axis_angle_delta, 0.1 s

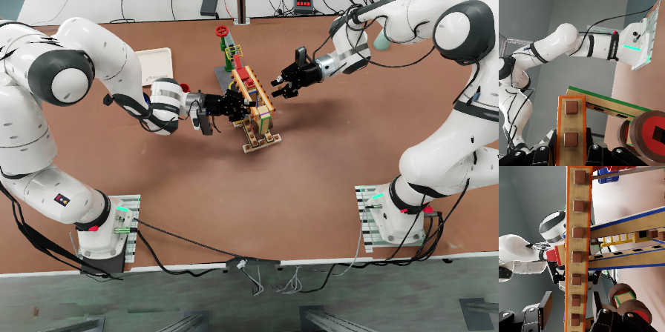R 379 -105 223, -38 92 -3, -16 -10 -98, 50. L 300 -23 227, -20 -97 9, -19 -5 -98, 32. Camera -257 11 1030, 39 -1 -92, -5 -100 -1

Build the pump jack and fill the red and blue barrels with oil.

right position: 0.5 0.0 1.6; rotation: -0.80 -0.59 -0.11 11.8; gripper: 6.1
left position: 0.0 0.0 0.0; rotation: -0.41 0.77 -0.50 0.1; gripper: 0.0
